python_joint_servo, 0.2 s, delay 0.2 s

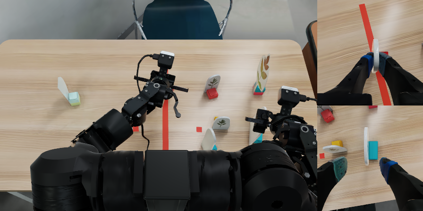R joints -34 46 20 119 52 -19 -51, 239 -301 189, 58 -9 -81, -20 -98 -3, 45. L joints -36 -4 54 59 -31 28 35, 421 -11 125, 71 -14 -69, -25 -97 -6, 5. Camera -105 11 940, 46 0 -89, -1 -100 0
right.servo_j([-0.595, 0.804, 0.344, 2.076, 0.908, -0.340, -0.890])
right.gripper.move(0.045)
left.servo_j([-0.627, -0.062, 0.950, 1.025, -0.533, 0.487, 0.603])
left.gripper.move(0.005)

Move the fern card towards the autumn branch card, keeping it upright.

right.gripper.move(0.046)
left.servo_j([-0.613, 0.009, 0.936, 0.853, -0.535, 0.497, 0.487])
left.gripper.move(0.045)
